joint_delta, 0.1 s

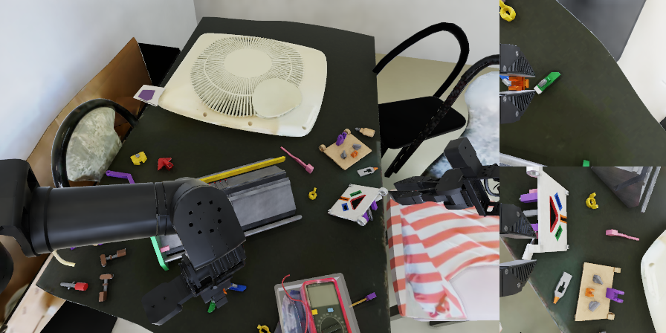R joints 17 -74 -18 -117 -55 50 29, 467 -363 97, 47 39 -79, 64 -77 0, 29. L joints -108 35 -114 -118 -40 -67 -46, 287 137 70, -1 0 -100, 91 42 -1, 18. Camera 142 78 750, 57 -8 -82, -13 -99 0

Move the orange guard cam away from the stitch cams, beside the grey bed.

R500500500500500500500501 L497461496542522516496482
